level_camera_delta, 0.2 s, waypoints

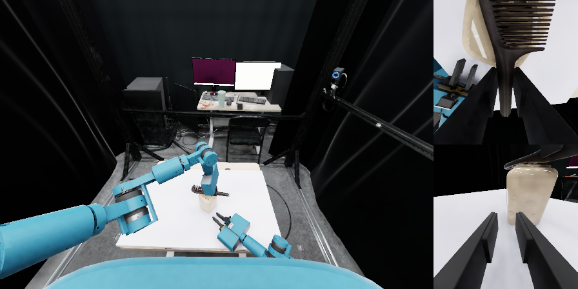R -1 757 374, -74 15 66, 66 -1 75, 21. L -9 677 467, 17 98 -2, 19 -1 98, 18. Base. Camera 834, 0 61 79, 100 0 0

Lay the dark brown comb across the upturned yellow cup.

R500500500500500500501 L500503500500500500482 B500500500
